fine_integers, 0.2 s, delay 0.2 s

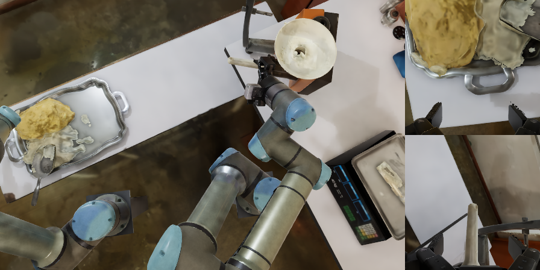R 404 -281 442, 68 13 -72, 73 -18 65, 87. L 344 729 135, 2 4 -100, -98 -17 -3, 87. Camera 62 -4 1407, 16 -8 -98, -13 -99 6
40406,-28058,44161,19669,17189,9034,8736,34432,72864,13506,-23744,19924,78,8715

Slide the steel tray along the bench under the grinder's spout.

40409,-28065,44161,19669,17203,9032,8760,29588,74724,7981,-25640,18120,74,8717
